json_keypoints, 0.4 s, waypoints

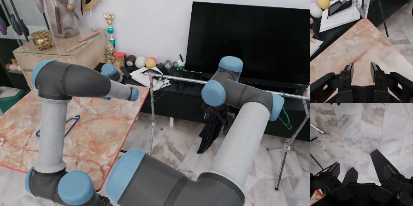R 329 -245 1069, 0 1 -100, -65 -76 -1, 85. L 754 299 884, 58 -6 -81, -57 -74 -35, 33. Camera -327 -107 1710, 75 14 -65, 18 -98 0
{"right": {"points": [328.3, -246.6, 1188.6, 363.1, -205.8, 1069.2, 294.6, -285.2, 1068.1]}, "left": {"points": [684.4, 306.4, 981.4, 738.5, 279.2, 874.5, 768.9, 318.7, 893.0]}}

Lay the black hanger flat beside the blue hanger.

{"left": {"points": [784.2, 179.6, 900.8, 843.5, 177.0, 793.2, 873.0, 210.7, 821.7]}}
